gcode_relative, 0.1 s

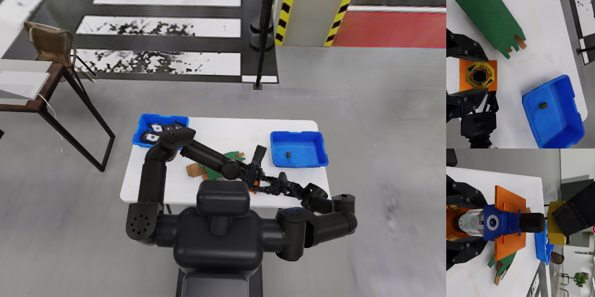R 368 -157 75, 31 89 -33, 94 -33 0, 44. L 366 -158 213, 47 -17 -87, -34 -94 0, 47. Camera -150 -28 1323, 50 3 -86, 5 -100 -1

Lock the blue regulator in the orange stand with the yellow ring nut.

T1 G91 G1 X0.0 Y0.0 Z0.0 A0.0 B0.0 C0.0 S0.0
T2 G91 G1 X0.0 Y0.0 Z0.0 A0.0 B0.0 C0.0 S3.7
